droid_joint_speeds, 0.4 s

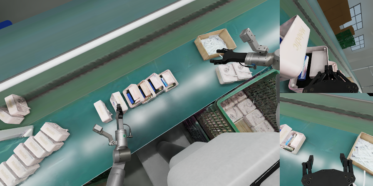R joints -28 28 45 -109 6 37 64, 355 -434 202, 73 31 -61, 37 -93 -3, 72. L joints 12 46 41 -101 -104 -23 -13, 407 150 103, 91 -37 -16, 0 -41 91, 2. Camera 218 123 815, 26 -15 -95, -51 -86 0

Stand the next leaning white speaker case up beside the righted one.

[0.00, 0.00, 0.00, 0.00, 0.00, 0.00, 0.00, 0.00, 0.07, -0.10, -0.19, 0.35, -0.59, 0.46, -0.69, 1.00]
